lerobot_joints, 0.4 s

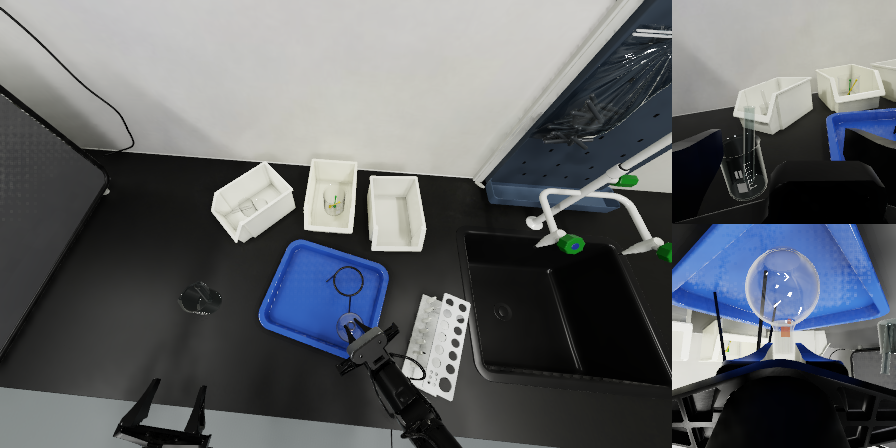R joints 38 92 -41 -1 -12 3, 329 -50 120, 68 51 -52, -60 80 0, 22. L joints -3 0 0 -2 10 10, 184 298 185, 100 -10 1, -10 -98 -15, 86. Camera 280 -5 776, 45 2 -89, 7 -100 1
{"right_j1.pos": 38.4, "right_j2.pos": 91.8, "right_j3.pos": -40.7, "right_j4.pos": -0.8, "right_j5.pos": -12.1, "right_j6.pos": 3.2, "right_grip.pos": 25, "left_j1.pos": -2.8, "left_j2.pos": 0.0, "left_j3.pos": 0.5, "left_j4.pos": -2.0, "left_j5.pos": 10.2, "left_j6.pos": 9.7, "left_grip.pos": 100}

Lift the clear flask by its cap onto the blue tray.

{"right_j1.pos": 38.7, "right_j2.pos": 93.2, "right_j3.pos": -39.1, "right_j4.pos": 0.0, "right_j5.pos": -14.8, "right_j6.pos": 2.4, "right_grip.pos": 13, "left_j1.pos": -2.8, "left_j2.pos": 0.0, "left_j3.pos": 0.5, "left_j4.pos": -2.0, "left_j5.pos": 10.2, "left_j6.pos": 9.7, "left_grip.pos": 100}
